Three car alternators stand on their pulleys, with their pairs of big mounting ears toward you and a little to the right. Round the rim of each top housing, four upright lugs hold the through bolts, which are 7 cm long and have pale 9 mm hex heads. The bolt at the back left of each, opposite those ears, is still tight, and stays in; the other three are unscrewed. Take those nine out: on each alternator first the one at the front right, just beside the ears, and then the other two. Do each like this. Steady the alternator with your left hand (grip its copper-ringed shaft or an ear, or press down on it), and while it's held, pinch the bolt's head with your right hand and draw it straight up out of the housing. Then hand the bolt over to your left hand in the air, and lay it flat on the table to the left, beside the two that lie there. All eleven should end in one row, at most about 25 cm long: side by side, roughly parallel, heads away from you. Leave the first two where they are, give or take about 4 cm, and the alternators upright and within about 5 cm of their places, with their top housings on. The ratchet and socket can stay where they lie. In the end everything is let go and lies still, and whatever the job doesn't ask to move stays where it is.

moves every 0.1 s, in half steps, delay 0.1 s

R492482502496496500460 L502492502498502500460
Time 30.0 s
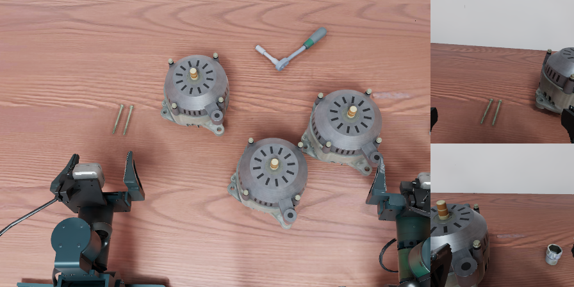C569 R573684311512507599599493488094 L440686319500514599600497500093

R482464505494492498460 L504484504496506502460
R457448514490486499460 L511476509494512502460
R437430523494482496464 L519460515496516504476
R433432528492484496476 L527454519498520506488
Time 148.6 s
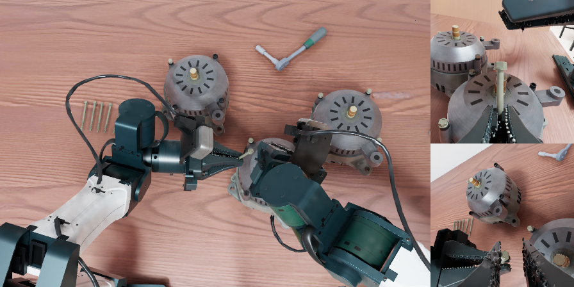C569 R512668314471550581585553498018 L501685313598520499502485401003

R502508494500484492500 L446472531524492503498
R502514494499480490500 L446472533526492505498
R504516494499476488500 L436478536516488507498
R506518494499470486500 L422480546515482511498
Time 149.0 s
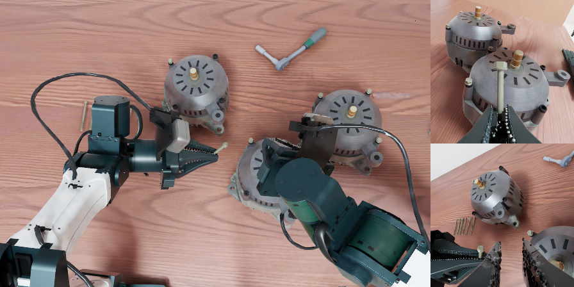C569 R513666315468549581586551503018 L492686316597526506511480403003

R506524494499464482500 L421484552517480513498
R504532492499460480500 L417494557513480517498
R499536490499458480500 L421500552509480520498
R497540488499456480500 L421502554507478522498
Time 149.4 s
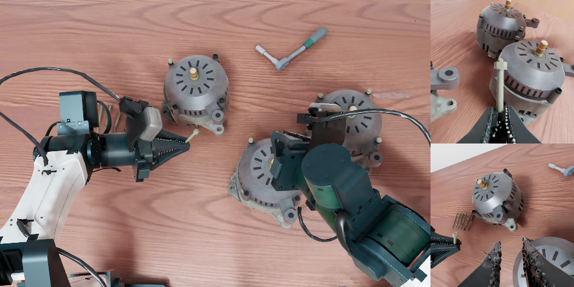C569 R517664317461548578588545516018 L478685322592534518527477407003

R495542488499454480500 L419504552503476522498
R495540486499456482500 L422506548499476520498
R493540486499454480500 L420510548495476520498
R495542486499452480500 L418512548491474521498
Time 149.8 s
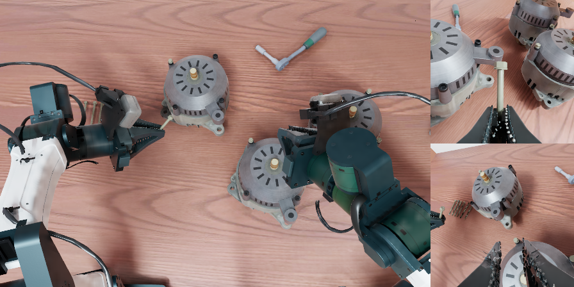C569 R519664318454549574587539529018 L467686329586542528540479411003

R493542486497456482500 L424510544493476518498
R491540488497452482500 L422512542489472521498
R491536488499450482500 L418514542485468521498
R491524490499456486500 L426512538485470517498
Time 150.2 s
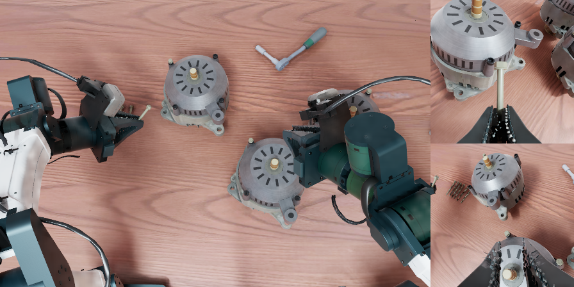C569 R522668319446554565584529546018 L455689335576554538555480419003

R489512491503452488500 L422516540483468517498
R492510492505450488500 L416518543483466519498
R492512492505456490500 L424516538485470517498
R492514492505454490500 L422518540485468519498
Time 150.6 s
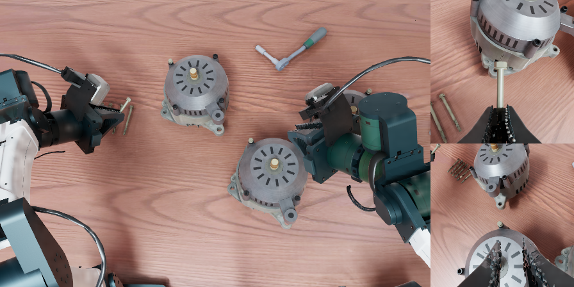C569 R523671320439558555576522561018 L445692340564564543568480430003

R494514494505452490500 L416522543483464519498
R494512496504458492500 L426518538487468517498
R492514494506456492500 L422524536485466517498
R494514496508452492500 L416528539483464521498
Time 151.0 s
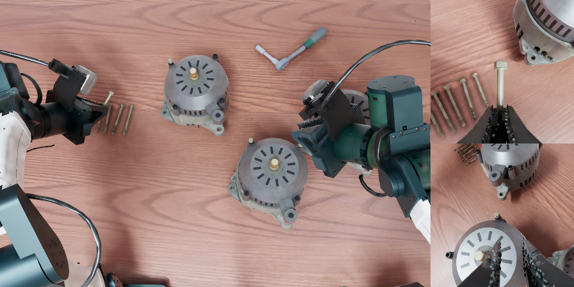C569 R525673321435562544565516574018 L435696345551573546579482442003

R494512496506458494500 L426524534487468517498
R496516498508456494500 L424530532485466519498
R498518498508454492500 L420536532483462521498
R498516498508460494500 L428530530487468517498
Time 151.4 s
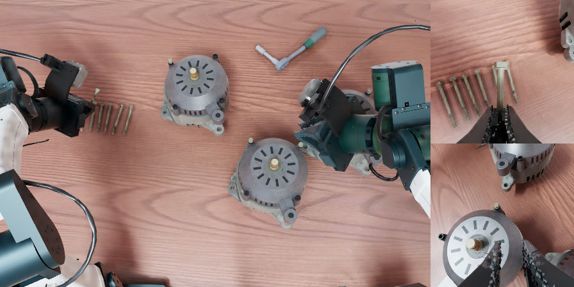C569 R526675322432566533552510585018 L426701350537581546588486455003

R496518498508462496500 L429540526485466517498
R496518496506464496500 L426548530487466519498
R496518498504466498500 L427550528487466519498
R496520498504472500500 L439558519487470517498
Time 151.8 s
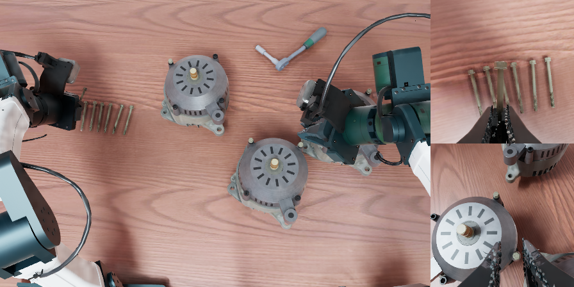C569 R528677323432569525539505592018 L419708354524586545594491468003

R494516496502476502500 L449556517489476515498
R494516494500480502500 L459554514491480511498
R492514494498484502500 L466550508490484509498
R494512492496488504500 L470542506492486506498
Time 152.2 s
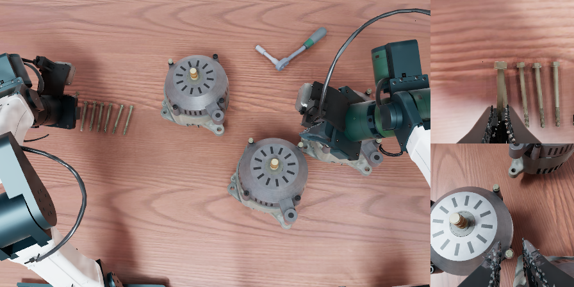C569 R529679324432571520527499596018 L411718356511590542598497480003

R494510492494490504500 L478534503494488504498
R494512492492492504500 L484532503496492502498
R492512492492494506500 L488530499496494502498
R491512490492494506500 L492532494494496500498
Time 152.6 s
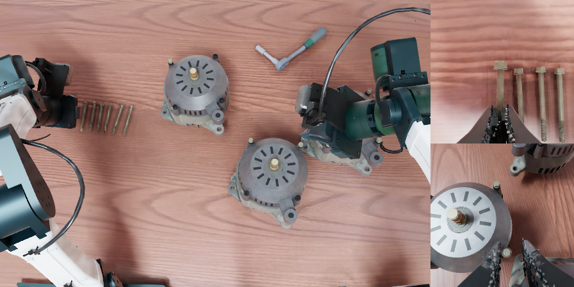C569 R529680324432571518523498597018 L408721358507590543599500485003

R491512490492494506500 L494536492492496498498
R491514490492494506500 L496538492494496498498
R491516490490496507500 L496536492494496500498
R491514490490496507500 L497528490494498500498
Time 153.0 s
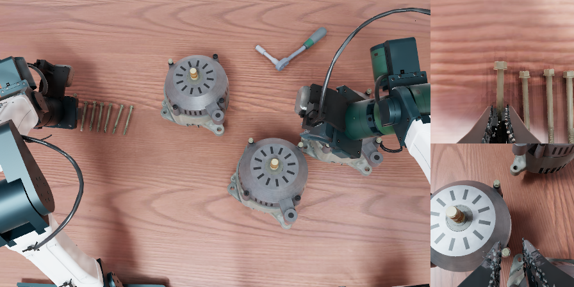C569 R529681324432571518522496598018 L408724359506590543599500486003

R491512490490496507500 L497524490494498498498
R491512490490498507500 L497520490
R491510490490498507500 L498520492
R491510488490498507500 L500520492
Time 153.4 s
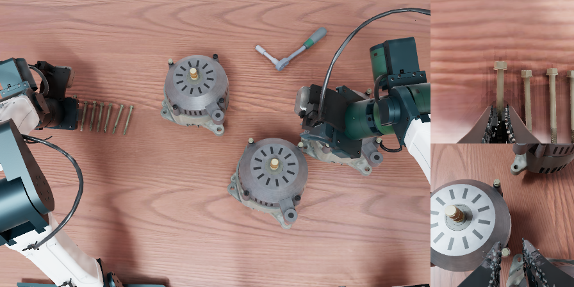C569 R529681324432571517521496598018 L408725358506590542599500486003

R493510490490498507500 L498520492
R495508490492498504500 L498516492
R498506492494500502500 L498508494
R498504494 L498504498
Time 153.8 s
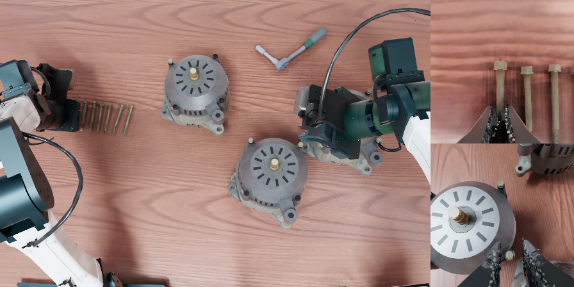C569 R528682324430570515520500598018 L408727358506591540599499486003

R500504496
R500504496
R500504496
R500504496
R500504496
R500504496
hold
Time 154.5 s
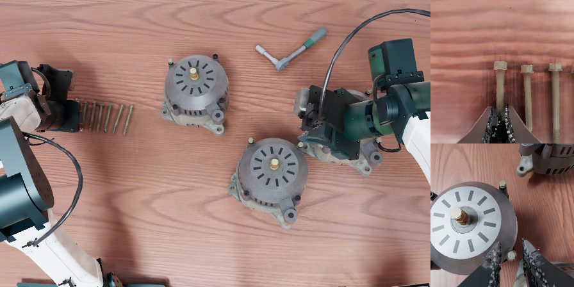C569 R528682323430570514520501598018 L408728357507591540599499486003

hold
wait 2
L500498500500500500514
L500498500500500500513
L500498500500500500509
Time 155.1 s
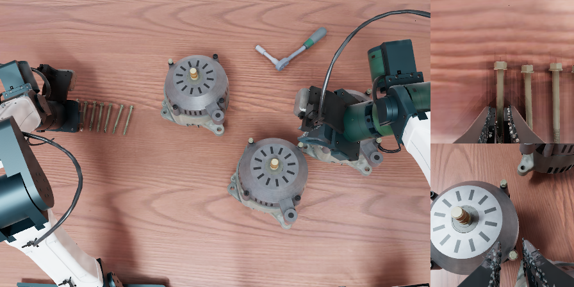C569 R528682323430570514521501598018 L408728357506591540599499486006

hold
hold
hold
L500474500
L500448500
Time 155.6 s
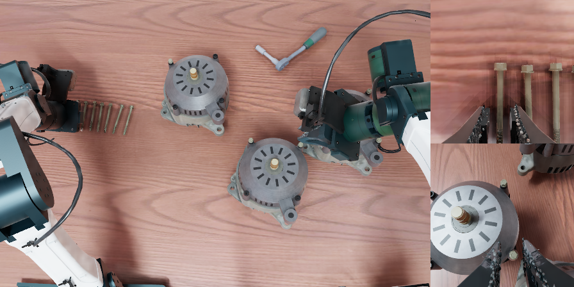C569 R528683323430570514521502598018 L408728357507591540599499486015

L500418502
L497390514508500504500
L494366528516502507500
L494386528516502507500
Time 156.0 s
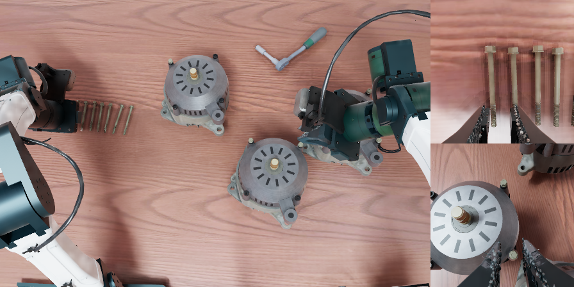C569 R528683323430570514521502598018 L409721354509594534599496487015

L511400513518502505500
L530408498516504501500
L545402488516506499500
L544420490514508499500
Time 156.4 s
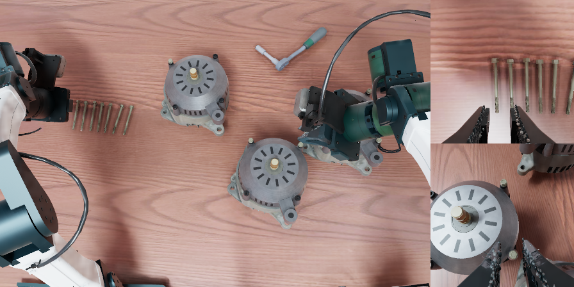C569 R528683323430570514521501598018 L410708355507591540599499486015

L555434481514510495515
L568446470512510493515
L582444464514512491508
L567446474514510493500
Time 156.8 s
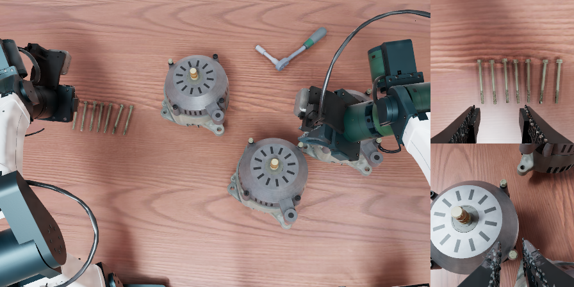C569 R528682323430570514521501598018 L417699352508589545598500483029

L566452470514510491500
L574460464512510491500
L586458457513512489500
L570460468514508491500
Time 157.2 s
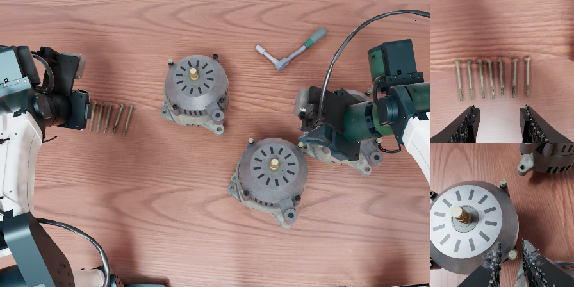C569 R528682323430570514521501598018 L427693347512586550598499478029

L566464466512508491500
L572470462512508491500
L582466456514510491500
L564468464512508493500
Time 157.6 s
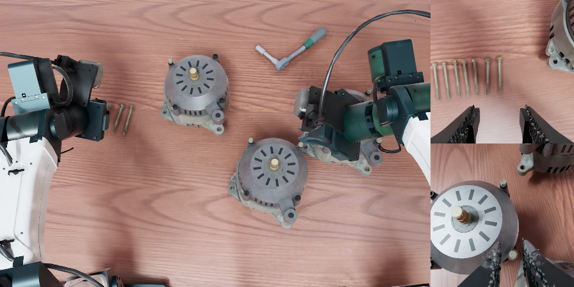C569 R528682323430570514521501598018 L438688341516583554596498474029

L562472467514506493500
L566480460512506493500
L574478452512506493500
L554476465512504495500
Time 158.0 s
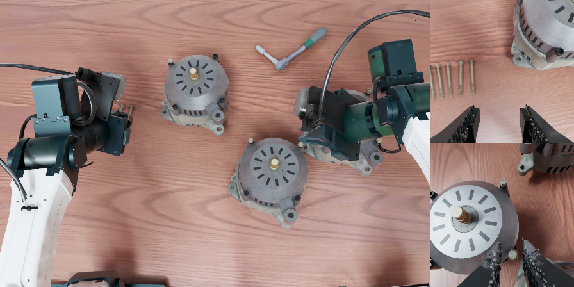C569 R528682323430570514521501598018 L449685335522579557595497468029

L552478465512502495500
L558484461512502495500
L568482454512504495500
L548482467512500497500
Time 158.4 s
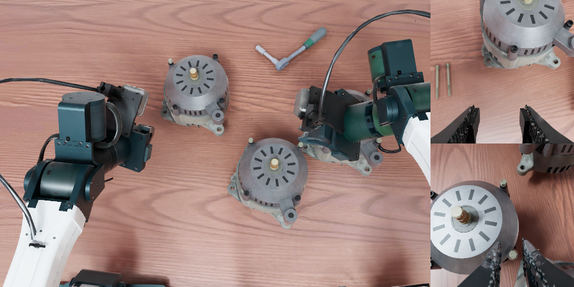C569 R528682323430570514521501598018 L459683329526576560593496464029

R500502500 L546486467510498497500
R500504502 L552490463512498497500
R502506502 L562488457514500495500
R500504502 L540488470512496495500
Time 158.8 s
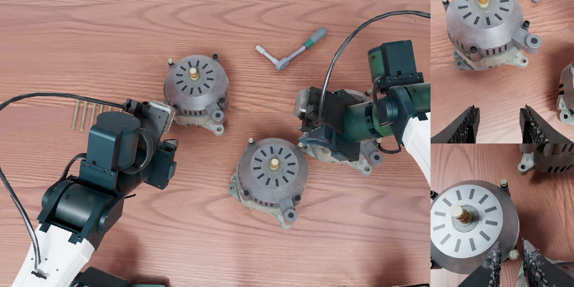C569 R528683323430570514521501598018 L470681322531572562591497458029

R500508502 L539490472510494495500
R500512504 L548492469512496495500
R502514504 L560490463514498495500
R502512504 L541490474512494495500
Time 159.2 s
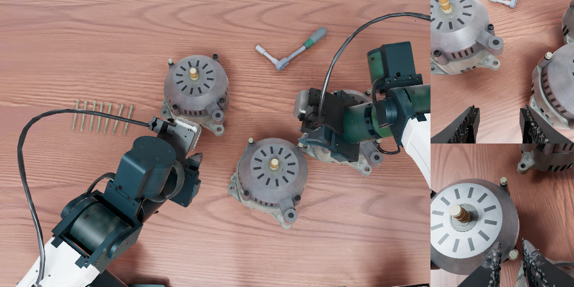C569 R528684323430570514521501598018 L483679315537567564588497453029

R502516504 L539492480512492495500
R502520504 L547496477514494495500
R502524504 L561498471516498497500
R502520504 L541502480512494499500
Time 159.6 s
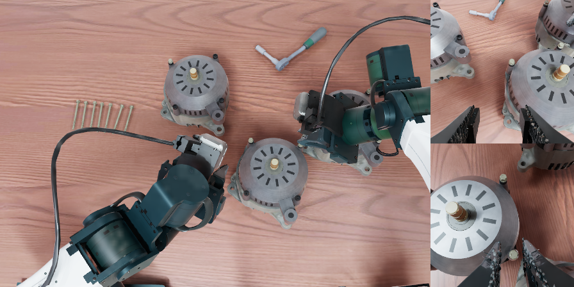C569 R528686323430570514521501598018 L494677309542561567586497449029

R502518504 L542506490512494497500
R504518504 L546508496514496497500
R502518504 L548508491514498497500
R502518506 L538512492510498499500
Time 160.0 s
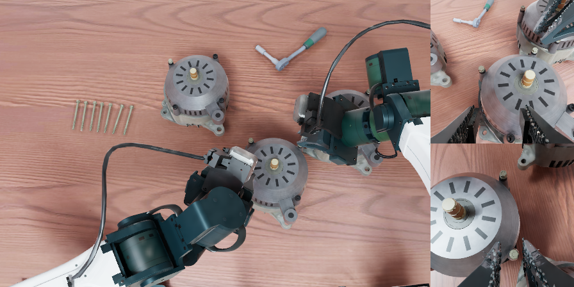C569 R528687323430570514521501598018 L504679306544557569585498448029

R502516506 L526508495510498499500
R502516504 L518508503508498500500
R502516504 L514510507506498502500
R502516504 L510510507506500502500
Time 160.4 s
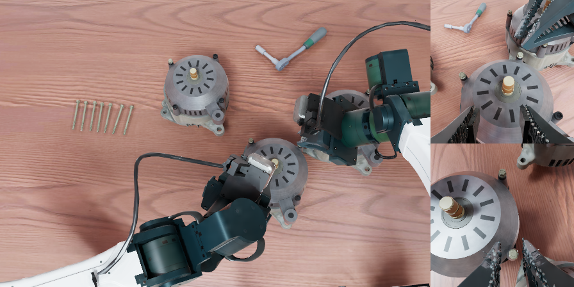C569 R528688323430570515521500598018 L510681305545554571585499447029

R502516504 L508510508
R502514504 L508508508506500502500
R502514504 L508510508506502504500
R502514506 L506512508506502506500
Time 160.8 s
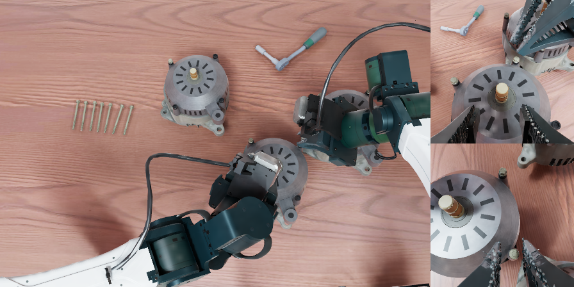C569 R528688323430570515521500598018 L513683307546552572585498447029

R502514504 L502508506506502506500
R502512504 L498504504504502506500
R500508502 L494502502504500506500
L494500502
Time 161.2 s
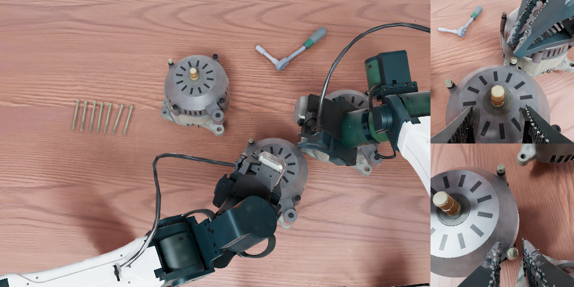C569 R529690323430570514521501598018 L514684307546552572585499447029

L494500502
L494500502
L494500502
L496500502
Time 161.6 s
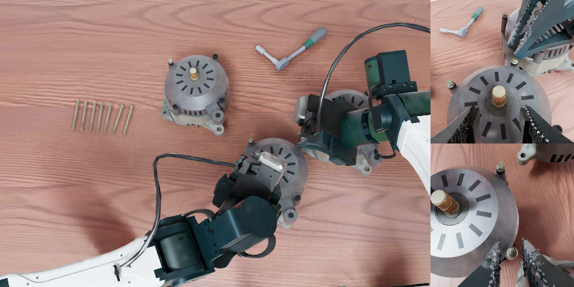C569 R529690324431571514521501598018 L514684308545552572585500447029

hold
hold
hold
R500502500 L504506506
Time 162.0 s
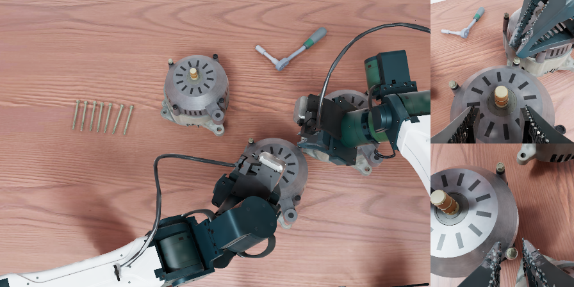C569 R529690324431571514521501598018 L514684308545552573585502447029

R500504500 L509512512
R500510500 L515520517
R500512500 L515522517
R500510500 L511520515
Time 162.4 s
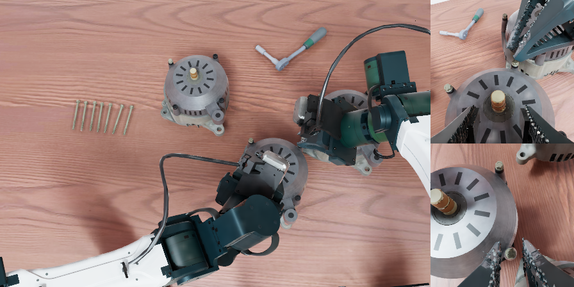C569 R529691324431571514521501598018 L515685309545551573585502447029

R500510500 L511516511
R500508500 L511514511
R500510498 L513514511
R500506498 L510512507496504498500
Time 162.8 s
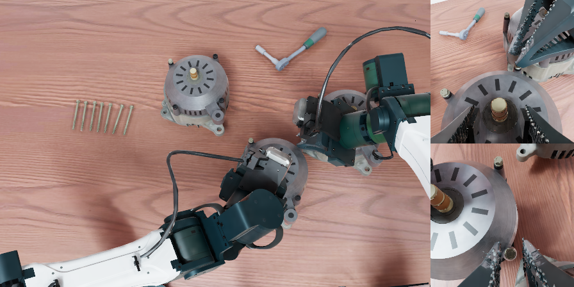C569 R529693324431571514521501598018 L516687312544551574585503448029

R500508498 L510512507496504498500
R500508500 L511512509496504496500
R500508498 L510512505
R500504498 L506508502
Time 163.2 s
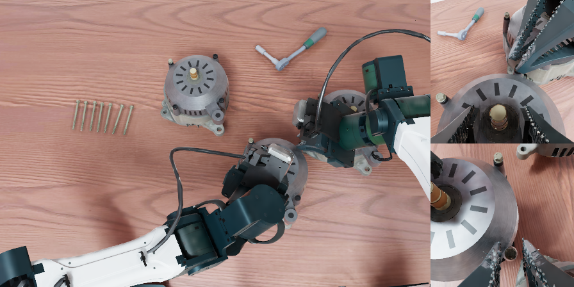C569 R529694324431571514521501598018 L517689313544551574585502448029

L506504500
L506502500
L506502500
L506502502
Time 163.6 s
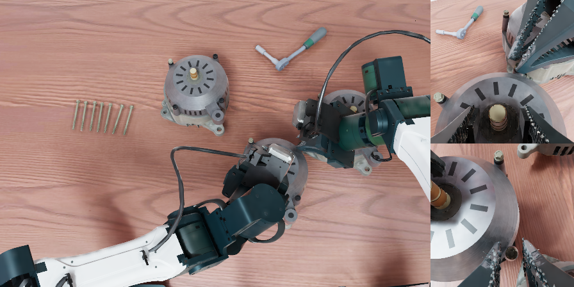C569 R529695324431571514521501598018 L517689313545551573585502447030

L504502502
hold
hold
hold
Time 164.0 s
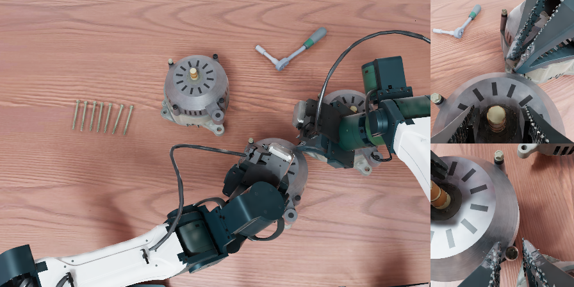C569 R529695324431571514521501598018 L518690313546552572584501446030

hold
L500500500502500500470
L500500500502500500470
L504500498500502500488
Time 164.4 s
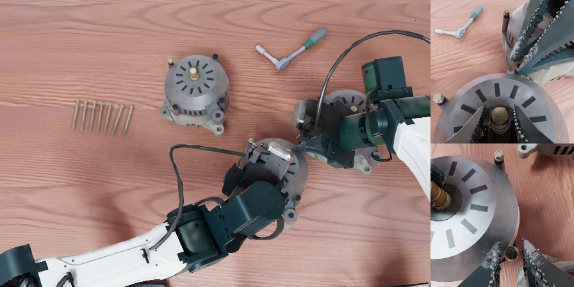C569 R529695324431571514521501598018 L517690314545551573585501447013

L504500496500502502488
L504500496500502502488
R500500500500500500489 L504500496
R500500500500500500489 L504500496
L504500496
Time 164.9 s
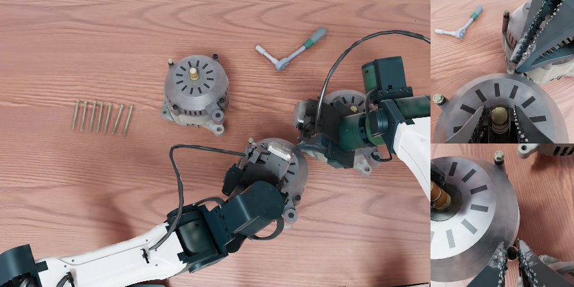C569 R529695324430570514521501598011 L518690314545551573585501447013

L504500496
L504500496
L504500496
L504500496
L504500496
L504500496
L504500496
L504500496
L504500496
L504500496
L504500496
R500494502 L504500496
R500490502 L504500496
R500482504502500502500 L504500496
R500472506 L504500496
R498458508504500500500 L504500496
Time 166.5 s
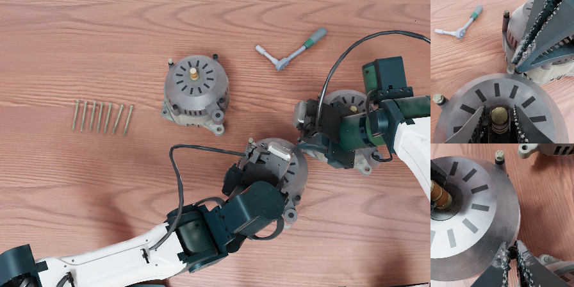C569 R529695324430570513521502598008 L518690314545551573585501447013

R499446512506500500500 L504500496
R499440512508500500500 L504500496
R499434512510500499500 L504500496
R499428512510500501500 L504500496
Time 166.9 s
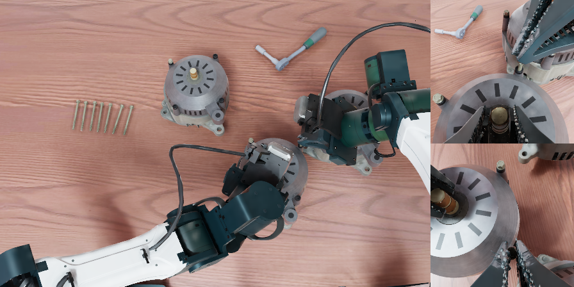C569 R529690324430571512520503598008 L518690314545551573585501447013

R499424512512500501500 L504500496
R499422510512500501500 L504500496
R499420510512500501500 L504500496
R498420508512500501500 L504500496
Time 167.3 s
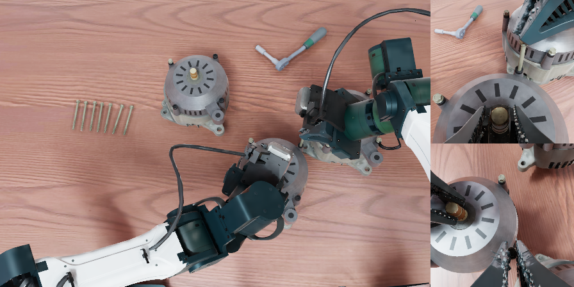C569 R529684324430571512521504598008 L518690314545551573585501447013

R498422508512500501500 L504500496
R498440504508500500500 L504500496
R500456500506500500500 L504500496
R486452497498498498500 L501490490504502500514
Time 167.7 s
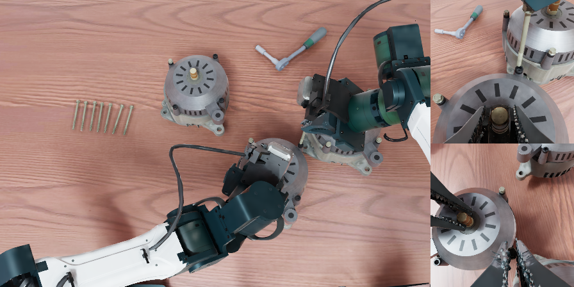C569 R529677324430571512521504598008 L518690314545551573585501447013

R474440497492498496500 L499480484508500500512
R458436506482498503500 L485464481522494497509
R448450507468500510500 L473450475534490492500
R446466509461502516500 L455452482541482486500
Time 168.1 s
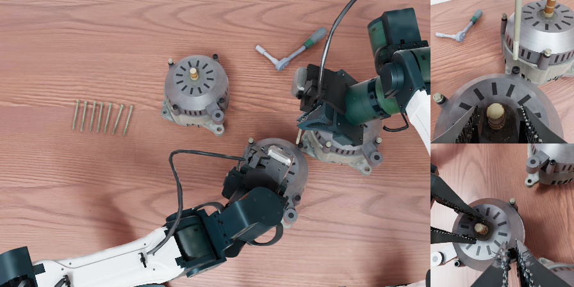C569 R525669323430571504519513597008 L517688312546547575585502447024

R444472509459504524500 L442460493545478486500
R444480505461504526500 L434476504539478488500
R446484503465504528500 L438486507532482492500
R452484499471504524500 L452490505526486495500
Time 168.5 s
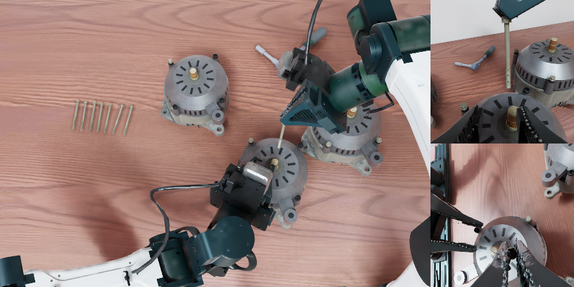C569 R519669325423564490518536592008 L511681311546522586588500453024

R460486496479504519500 L468490504516490499500
R466488496487502515500 L478494503508494504500
R470496496489502511500 L486494503
R474504493488500507500 L490488503502500498500
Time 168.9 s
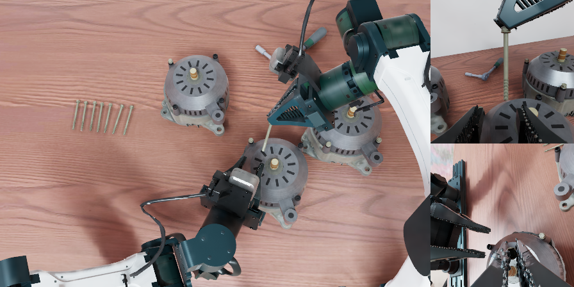C569 R514668325418556486516545588008 L507680311544514589590501456024

R475510491486500505500 L492486502
R475512491488500505500 L494486502
R479510491490500505500 L496492500
R486506493490500503500 L496494500
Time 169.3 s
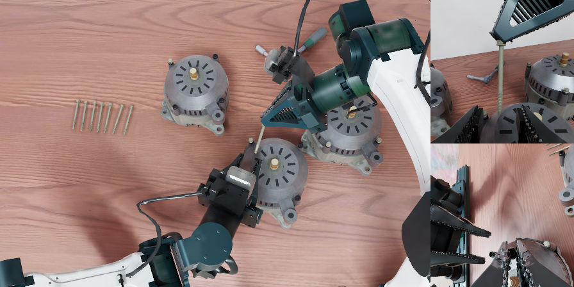C569 R511669324416553485515548586008 L506679312543513589590501457024

R490500493492500502500 L498494498
R490500495 L498496498
R490500495 L498496498
R492502494 L498496498
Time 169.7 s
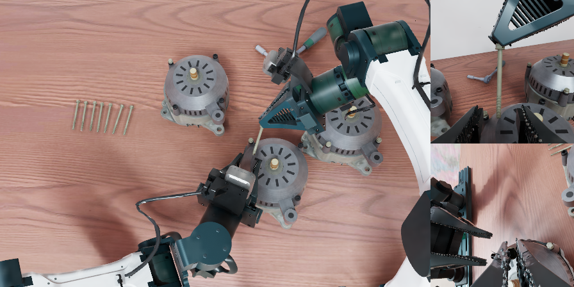C569 R511669324416552484515550585008 L506679312543513589590501456024

R494502496 L498496500
R496502498
hold
hold
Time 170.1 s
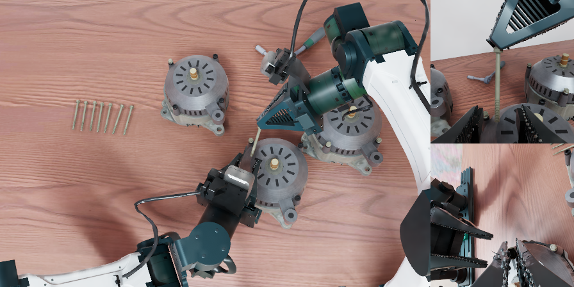C569 R510670324416551483515551584008 L506678312543513589590501456024

hold
hold
L503500512
L507500524
L516502531
